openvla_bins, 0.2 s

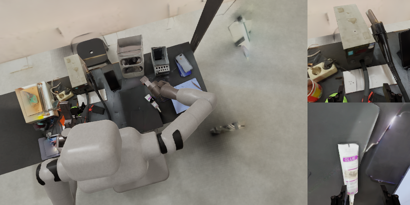R 16 -27 1396, 0 20 98, 78 -61 13, 60. L -486 13 1252, -9 -67 74, 99 -10 4, 70. Camera 1449, 0 -21 -98

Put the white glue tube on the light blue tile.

118 133 132 128 127 124 228 128 128 128 128 128 128 255
